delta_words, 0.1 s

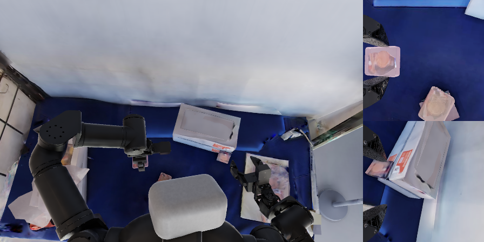R 273 1090 268, -17 57 80, 98 1 21, 78. L -175 1175 275, -6 100 -1, 11 0 -99, 52. Camera 1240, 1 93 38, 100 -1 0

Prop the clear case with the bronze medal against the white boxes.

R right 0 tipaway 0 open 1 L right 19 up 6 away 6 tipaway 1 ccw 7 tipright 7 close 41
